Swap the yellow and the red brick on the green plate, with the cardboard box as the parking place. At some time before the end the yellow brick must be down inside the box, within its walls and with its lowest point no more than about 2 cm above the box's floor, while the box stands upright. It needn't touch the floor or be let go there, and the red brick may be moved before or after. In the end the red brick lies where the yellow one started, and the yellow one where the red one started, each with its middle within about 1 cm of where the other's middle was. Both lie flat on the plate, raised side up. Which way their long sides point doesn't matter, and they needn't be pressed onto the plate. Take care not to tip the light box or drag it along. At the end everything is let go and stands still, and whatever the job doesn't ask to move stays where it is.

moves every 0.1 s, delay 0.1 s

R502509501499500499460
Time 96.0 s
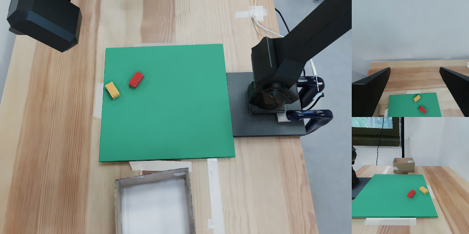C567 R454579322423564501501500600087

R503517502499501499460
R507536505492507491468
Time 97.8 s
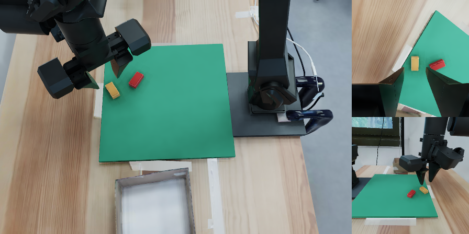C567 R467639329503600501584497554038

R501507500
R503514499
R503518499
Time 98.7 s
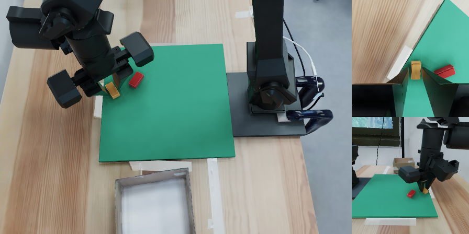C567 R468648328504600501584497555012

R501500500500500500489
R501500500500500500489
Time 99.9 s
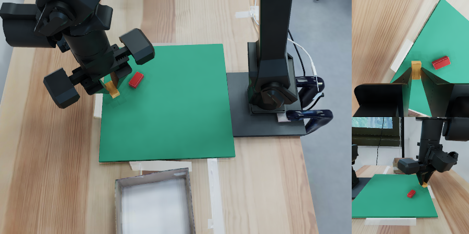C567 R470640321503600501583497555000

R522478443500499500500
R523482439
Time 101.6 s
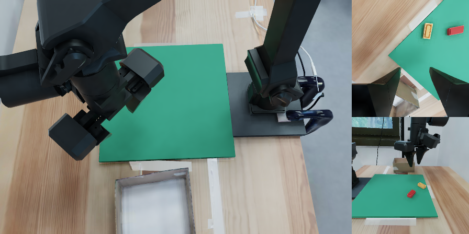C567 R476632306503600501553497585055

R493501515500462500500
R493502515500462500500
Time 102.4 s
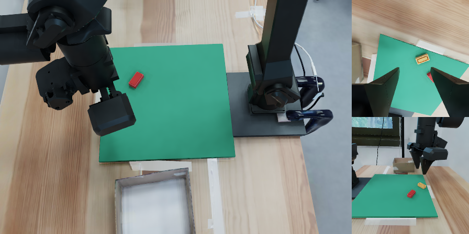C567 R470635318502600500451501587055

R495515512500474500500
R497517507500485500500
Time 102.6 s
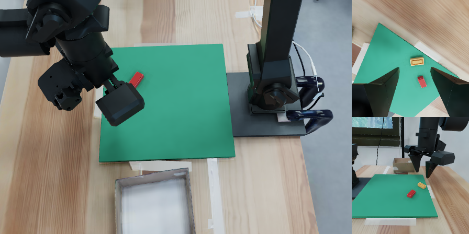C567 R469637321503600500433502574055

R499511503500494500500
R500503501
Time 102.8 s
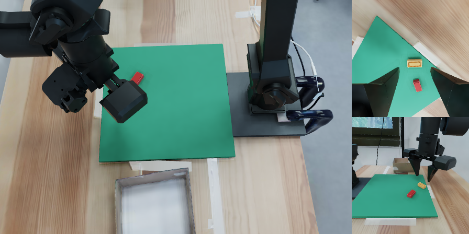C567 R469640321503600500430502572055

hold
hold
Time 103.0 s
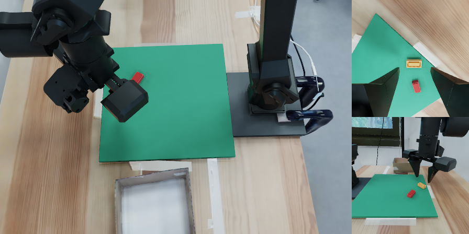C567 R469640321502600500430502571055

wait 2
R499501500508501492500
R498502500516501483500
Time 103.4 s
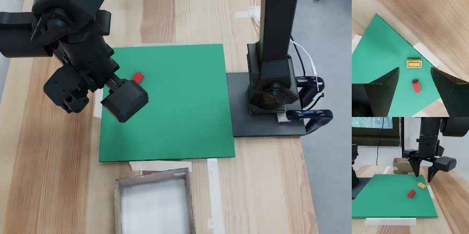C567 R468640321505600503430501571055

R499505501521500479500
R500509502522500478500
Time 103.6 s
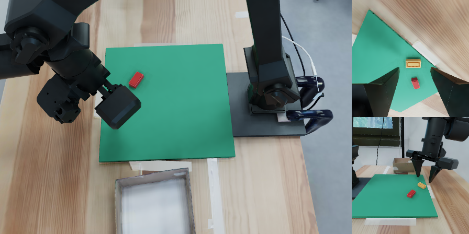C567 R468641321520596518430501572055

R500513501513500486500
R500515500504500495500
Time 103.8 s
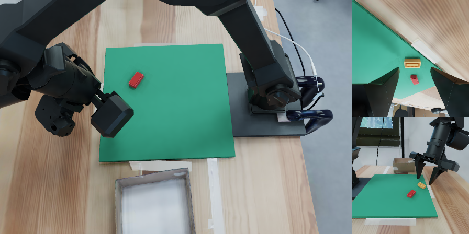C567 R468643322529591528430500572055

R500513500
R501509500
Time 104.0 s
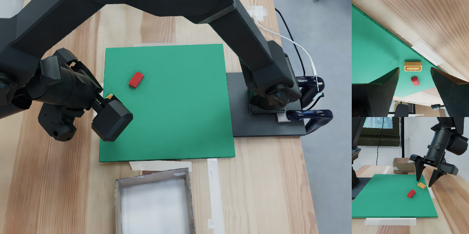C567 R468646322531591529431501572055

R501504500500500500460
R500501500500500500460
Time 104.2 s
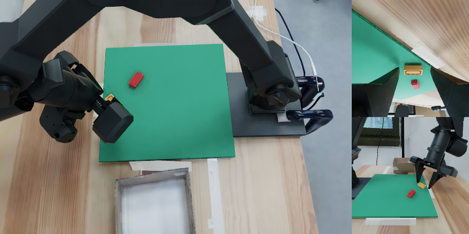C567 R468647322531591529431501572047

R500500500500500500461
R500500500500500500475
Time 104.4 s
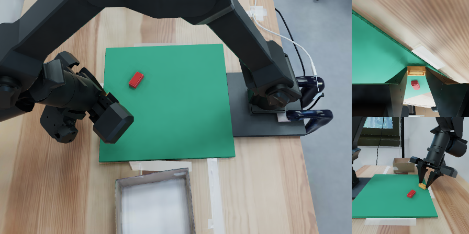C567 R468647322531591529431501572026

R500500500500500500475
R500500500500500500475
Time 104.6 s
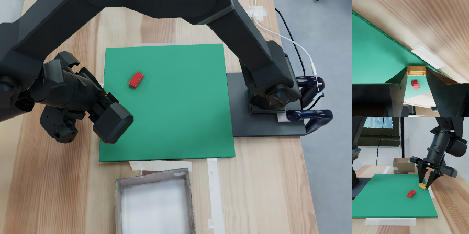C567 R468647322531591529431501572026

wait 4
R500493500
R500486500
R500482499498505513490
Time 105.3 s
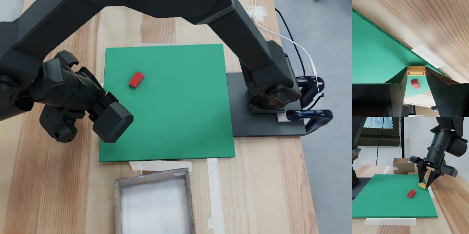C567 R468645322531591529431501572026

R499482498497509527490
R498486497494513535490
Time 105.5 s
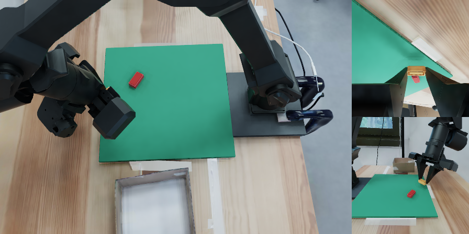C567 R469641322517595526436491576026

R499489497492513535490
R501493497490513534490
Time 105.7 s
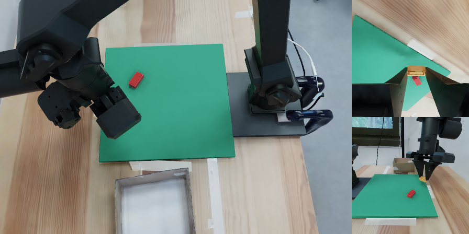C567 R468639321495598520447480582026

R502494496489513534490
R503498495486513533490
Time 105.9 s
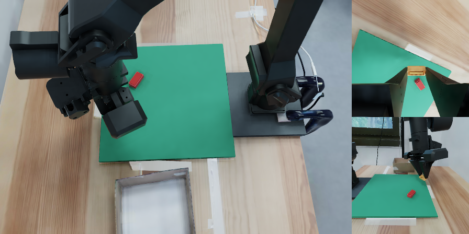C567 R469638320473595514460476588026

R502500495485512533490
R502504496483511532490
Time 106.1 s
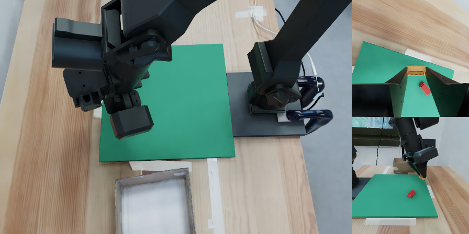C567 R469638319453588508473478594026

R501505495482510531490
R501509497481509530490
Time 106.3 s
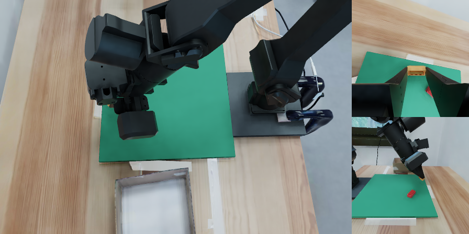C567 R469639318435576502485485598026

R500511497480507529490
R500513499487504518490
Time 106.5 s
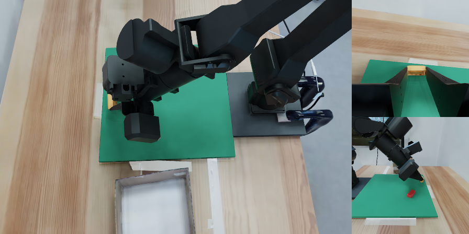C567 R469641318425566498491493599026

R500512499495501507490
R499510500
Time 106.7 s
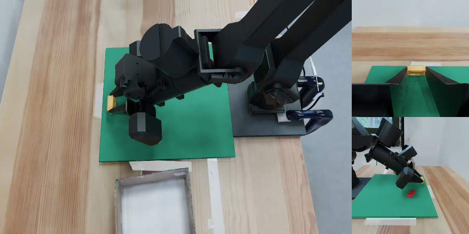C567 R470644318418557495494501600026

R500507500
R500504500500500500529
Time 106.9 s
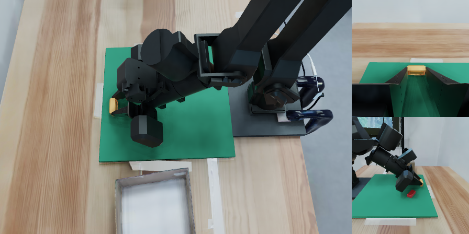C567 R469645318418556495494501600026

R500502500500500500529
R500501500500500500527
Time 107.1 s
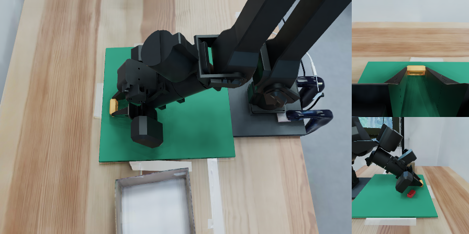C567 R469646318418556495494501600038

R501501500500500500505
hold
